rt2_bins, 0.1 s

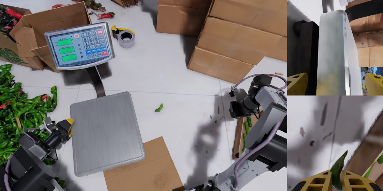R 268 -451 105, 5 -3 -100, -18 -98 2, 9. L 448 295 82, 62 -75 -23, -2 -31 95, 68. Camera 97 23 896, 44 -11 -89, -28 -96 -2

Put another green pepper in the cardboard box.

0 124 122 128 128 127 123 238 128 128 128 128 128 128 71
